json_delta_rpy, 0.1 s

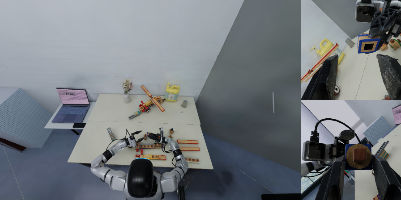R 313 -17 197, 19 95 24, 74 2 -67, 30. L 309 36 211, 48 -88 0, -64 -35 -68, 50. Camera -57 -44 1066, 65 2 -76, 3 -100 -1

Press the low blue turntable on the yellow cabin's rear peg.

{"right": {"position": {"x": -6.4, "y": -2.6, "z": -5.4}, "rotation": {"roll": -3.2, "pitch": -1.8, "yaw": 1.2}, "grip": 0.00}, "left": {"position": {"x": 1.2, "y": 0.1, "z": 1.6}, "rotation": {"roll": 0.1, "pitch": -0.6, "yaw": 0.2}, "grip": 0.61}}
